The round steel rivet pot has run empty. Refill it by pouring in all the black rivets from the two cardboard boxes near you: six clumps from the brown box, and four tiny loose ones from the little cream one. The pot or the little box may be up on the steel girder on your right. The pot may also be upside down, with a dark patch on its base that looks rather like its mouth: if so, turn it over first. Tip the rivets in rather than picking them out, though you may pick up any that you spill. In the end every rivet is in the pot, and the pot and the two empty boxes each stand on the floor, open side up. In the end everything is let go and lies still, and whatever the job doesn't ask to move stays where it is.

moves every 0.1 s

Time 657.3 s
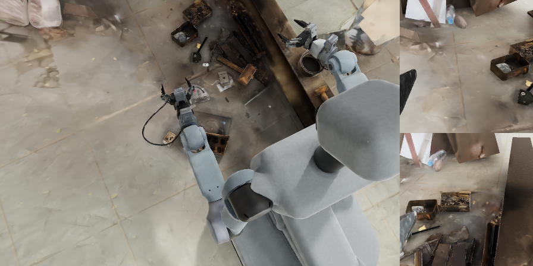C577 R594771433438526575577497564102e673759291 L469774374471525592596503529102e521768219

R510503491498497496460
R520505482496494491460
R535507472494492486460
R542508464493489483472
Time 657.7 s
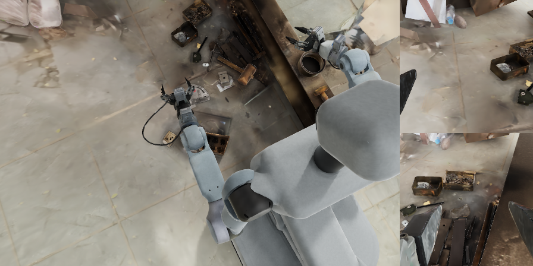C577 R603774424436539566569492572057e683750289 L469774374471525592596503529102e521768219

R548510459492488480483
R550511458491487479492
R550512457491487479500e542440494
R551512458491488479500e535441495
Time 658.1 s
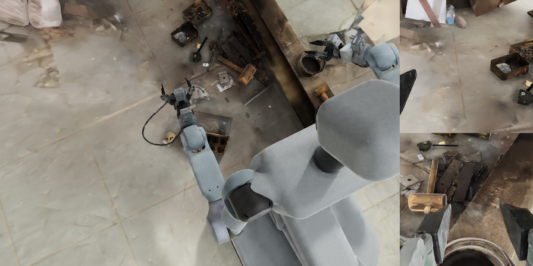C577 R622778407440564548552485584045e700730286 L469774374471525592596503529102e521768219

R546512459491488481500
R542510463492489482500
R532507473494492487500
R522504481496494491500
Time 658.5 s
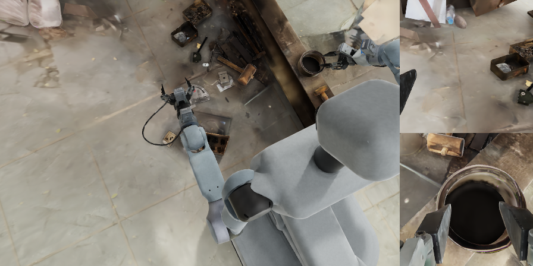C577 R637782394450580533536485592045e707716285 L469774374471525592596503529102e521768219

R512502491498497495500
R504500497
hold
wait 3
R491507495
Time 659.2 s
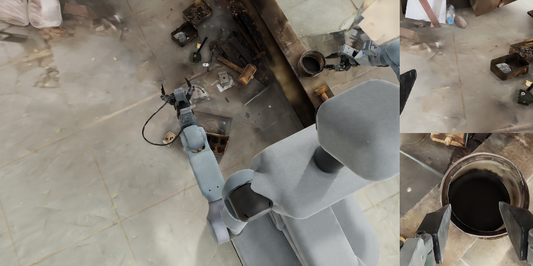C577 R638783392452582531535485593045e707714284 L469774374471525592596503529102e521768219

R483513492
R475523488
R472530488
R477532492
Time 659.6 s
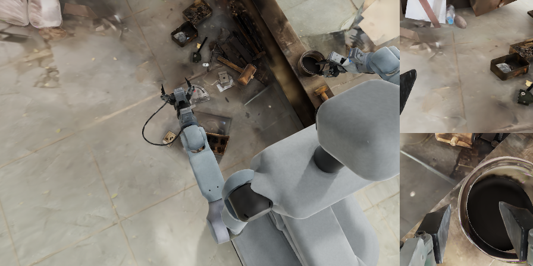C577 R630792389453582531535485593045e707715286 L469774374471525592596503529102e521768219

R483531498
R491527504e501499517
R494526504e501498516
R496521503
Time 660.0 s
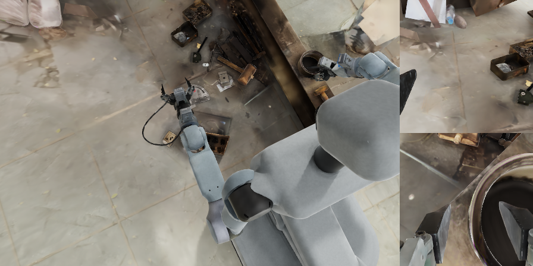C577 R626802389452582531534485593045e707716291 L469774374471525592596503529102e521768219

R496518502
R497510502
R499504502
hold
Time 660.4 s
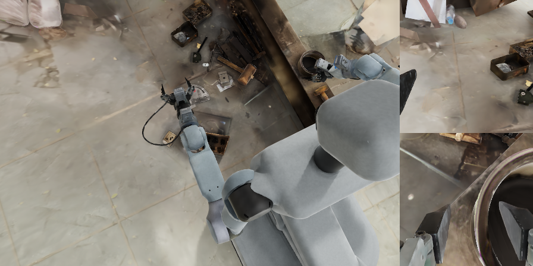C577 R624806390452582531534485593045e707717293 L469774374471525592596503529102e521768219

hold
hold
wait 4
R500500500500500500460
R500500500500500500460
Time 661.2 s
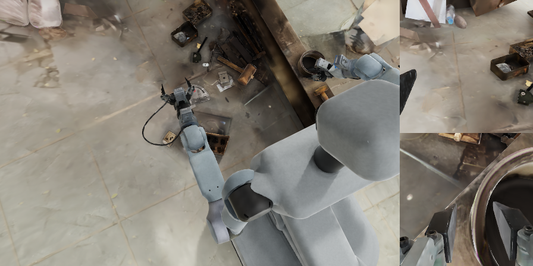C577 R625806390452582531534485593024e707717293 L469774374471525592596503529102e521768219

R500500500500500500466
R500500499500500500485
R500500499500500500487
R500500499500500500487
R500500499500500500487
R500492499
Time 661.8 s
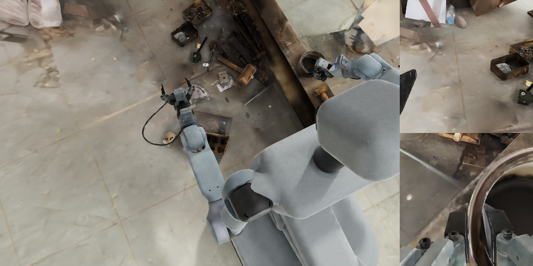C577 R625806390452582531534485593013e707717293 L469774374471525592596503529102e521768219

R500483500
R498478502
R497478503
R498486502
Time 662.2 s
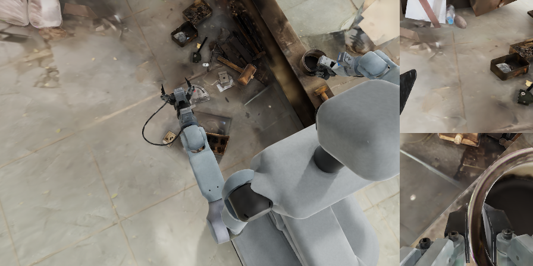C577 R625800390453583531535485593013e707715292 L469774374471525592596503529102e521768219

R498492502e502495501
R498496502
R498497502
R498496503
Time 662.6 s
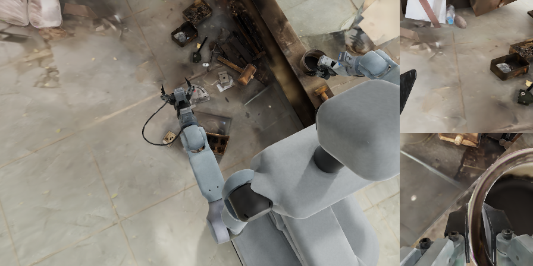C577 R625799389453583530535486593013e707714292 L469774374471525592596503529102e521768219

R498496502
R498497502
R498499501
hold
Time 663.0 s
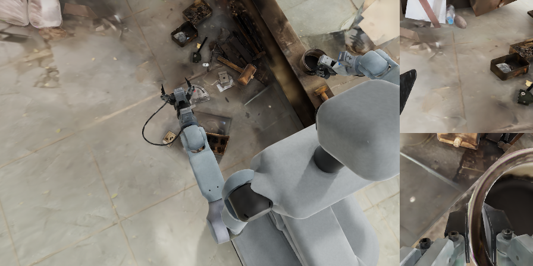C577 R625799390452582531535485593013e708714292 L469774374471525592596503529102e521768219

hold
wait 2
R488500493500498500490
R476500486500495500490
R458499476500492500490
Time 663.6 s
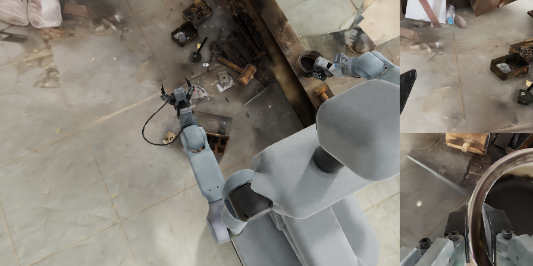C577 R618799387451582529531485594013e707714294 L469774374471525592596503529102e521768219

R449500472500491500490
R441500466500489501490
R440501465500488500490e497494539
R441508465500488500490e493499546
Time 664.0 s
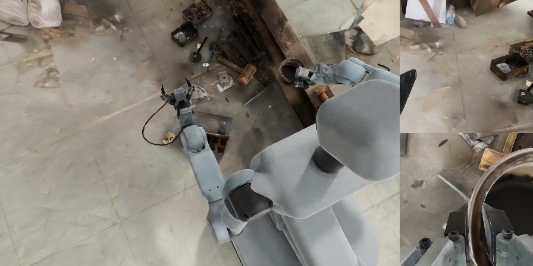C577 R599799376448582523520485597013e707714304 L469774374471525592596503529102e521768219

R443515465500487500490
R447529466499487500490
R448535470499486501490
R454543473499487500490
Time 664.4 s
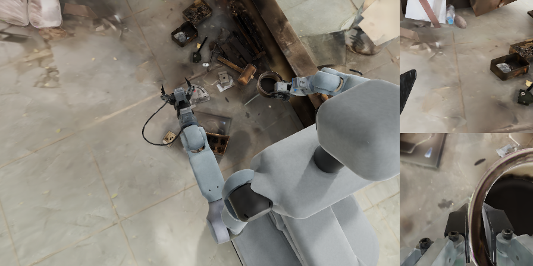C577 R575811363444582512499484599013e698728315 L469774374471525592596503529102e521768219

R458547475499488500490
R459549475499488500490
R460550475499488500490
R460550475499487500490
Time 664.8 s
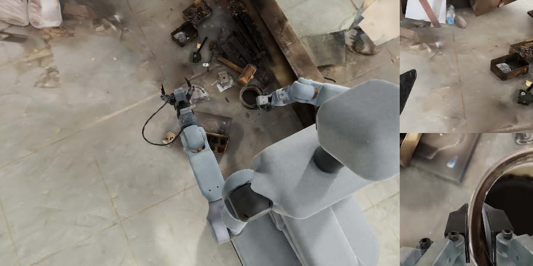C577 R558829353442582502481484597013e684745319 L469774374471525592596503529102e521768219

R460551475499487499490
R466551479499489499490
R471549481499491499490
R486546489500495499490
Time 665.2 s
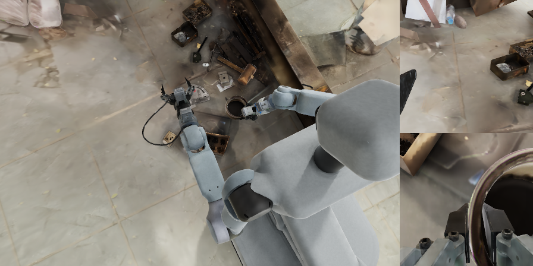C577 R545847345442582494467484593013e670756321 L469774374471525592596503529102e521768219

R495542495
R502532500
R501523499
R499510499
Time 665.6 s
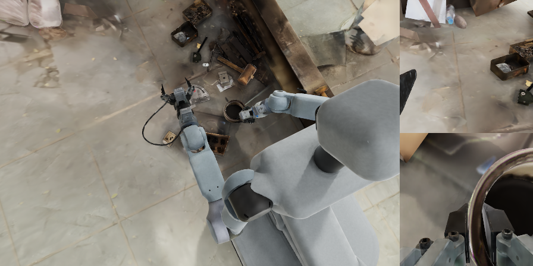C577 R544858345443582493467484593013e665759320 L469774374471525592596503529102e521768219

R499504499
R500502499
R500502498
R500502498
R500502498
R501502498
R501502498
R501502498
R501502499
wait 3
R501500499500500499532
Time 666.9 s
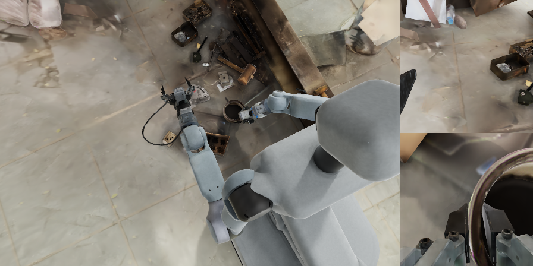C577 R544859345443582493467484593015e664759320 L469774374471525592596503529102e521768219

R501500499500500499532
R499499500500500500527
R499498500500500501510
R499499501
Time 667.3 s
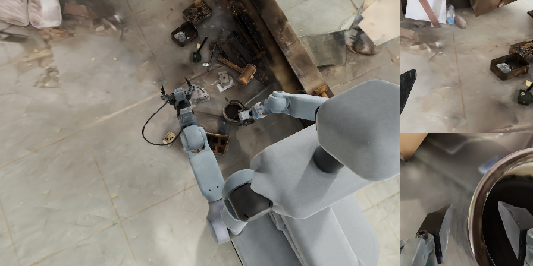C577 R544859344443582493466485593044e665759320 L469774374471525592596503529102e521768219

hold
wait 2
R503489501
R505477501
R505463498499501501500
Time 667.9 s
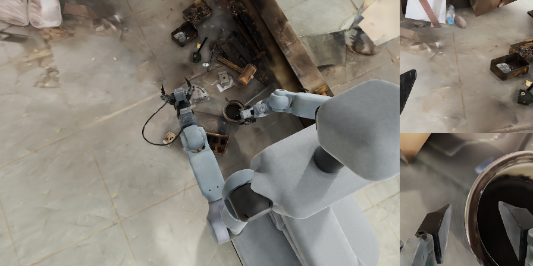C577 R546853345443582494468485593044e667757320 L469774374471525592596503529102e521768219

R504455495499502502500
R493459480497510505500
R481467466494517509500
R475475452492520511500
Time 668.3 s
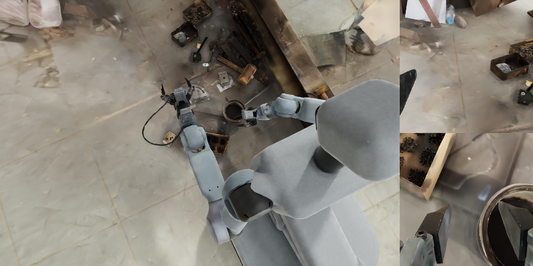C577 R542839338436577501486487598044e673756310 L469774374471525592596503529102e521768219

R475478455492521511500
R477480458493519510500
R481483463493516508500
R486487472494512506500
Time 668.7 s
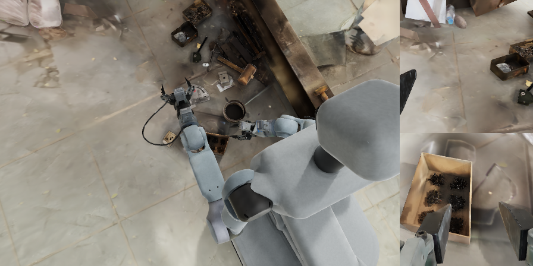C577 R533832324429569512512496599044e672759290 L469774374471525592596503529102e521768219

R489491480496509504500e494501465
R495495491499505502500
R498498496
hold
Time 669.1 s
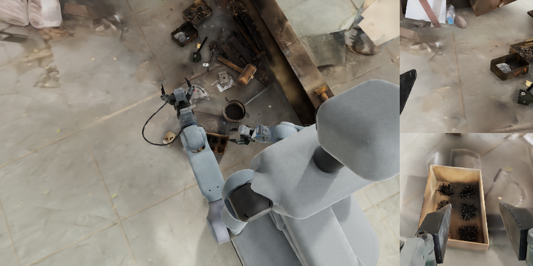C577 R531830320428567515518499598044e671759282 L469774374471525592596503529102e521768219

hold
hold
R495509503
R490519506500499500500
R484533510500498500500
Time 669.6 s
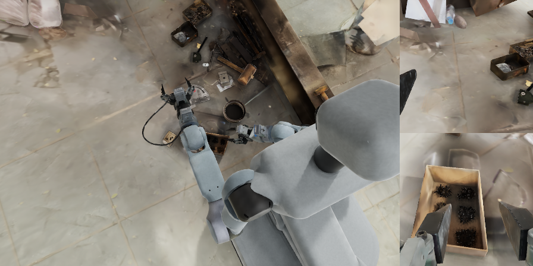C577 R528834322427567514518498598044e667762283 L469774374471525592596503529102e521768219

R480541512
R481545510500498499500
R483544506
R488537504
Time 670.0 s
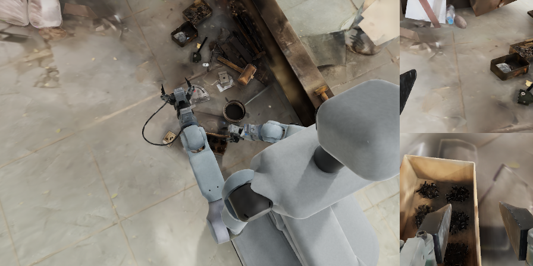C577 R521850326426566513516498599044e657767287 L469774374471525592596503529102e521768219

R491530501
R494523500
R494518500
R497511500e494502509
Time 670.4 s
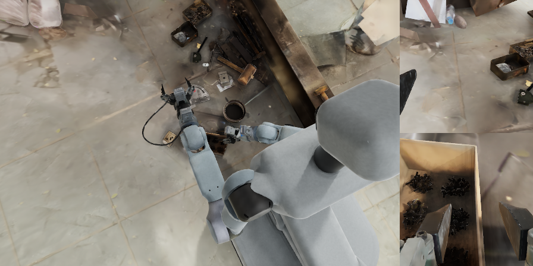C577 R518858326427567513516499599044e652769289 L469774374471525592596503529102e521768219

R499505500e499501508
hold
hold
hold
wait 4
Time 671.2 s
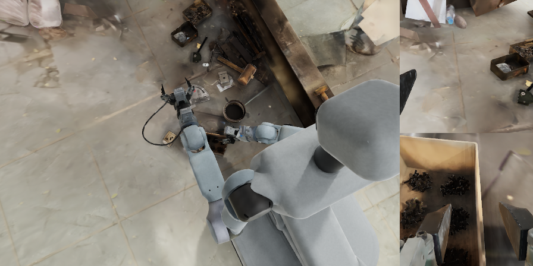C577 R518858326427567513516498599044e652769290 L469774374471525592596503529102e521768219

R500500500499500500460
R500500500499500500460
R500500501500500500466
R500500501500500500486
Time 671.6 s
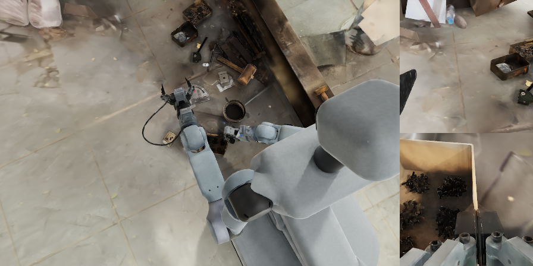C577 R518858326427567512516499599002e652769290 L469774374471525592596503529102e521768219

hold
hold
hold
R501488501
R501475500
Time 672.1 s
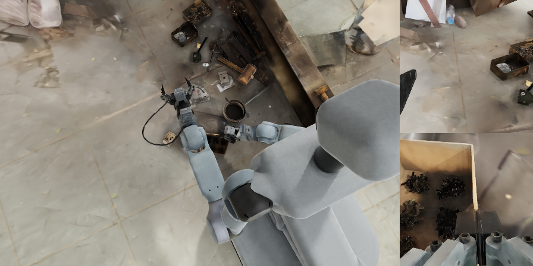C577 R519857326428568513516499599002e653769292 L469774374471525592596503529102e521768219

R500459509502496500498
R498450517503491500498
R502456539508484498498
R505465552510479497498
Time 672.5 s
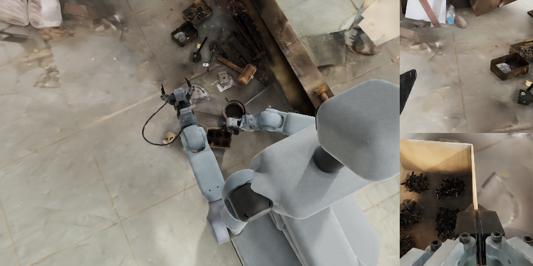C577 R522843335429571504499493600002e658766304 L469774374471525592596503529102e521768219

R509474562511477495498
R509477563511477495498
R510480562512476495498
R512483562512476494498
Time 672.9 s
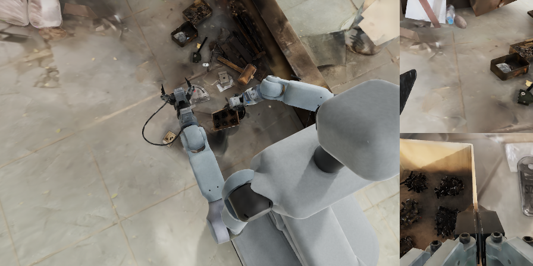C577 R527835358436576491465481592002e657757331 L469774374471525592596503529102e521768219

R512483562511476493498
R512482563511477494498
R512482564511477494498
R514484563511477493498
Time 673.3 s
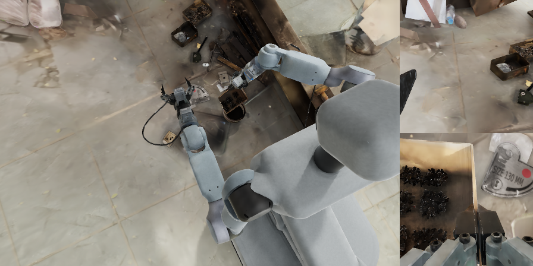C577 R533829381448584483434473570002e649747351 L469774374471525592596503529102e521768219

R510485557510479494498
R509486551508482495498
R507491537506486496498
R505493528505491497498
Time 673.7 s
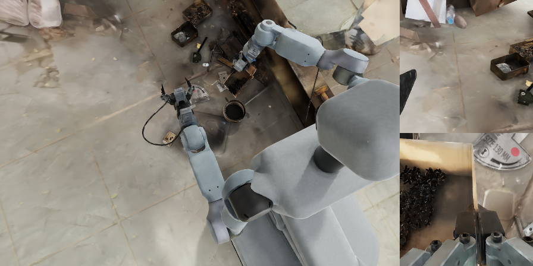C577 R537824399458589481418472550002e640739361 L469774374471525592596503529102e521768219

R502497512502495498498
R500499503
R498500498
R498500497
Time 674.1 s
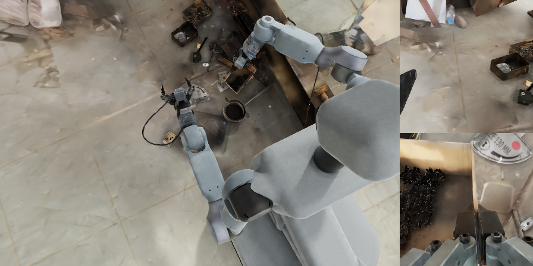C577 R538823401460589481416472547002e638737363 L469774374471525592596503529102e521768219

R498500497
R498500498
R498499498
hold
hold
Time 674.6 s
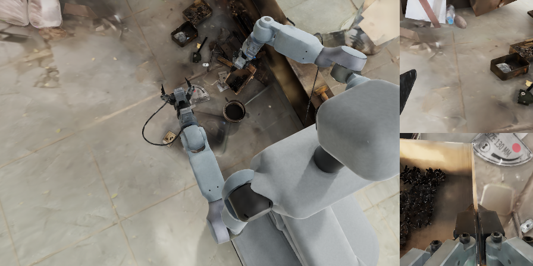C577 R537823400460589480416472547002e638737363 L469774374471525592596503529102e521768219

hold
R494498494504496501498
R487496488508492502498
R478493479513487504498
R474492473517483504498
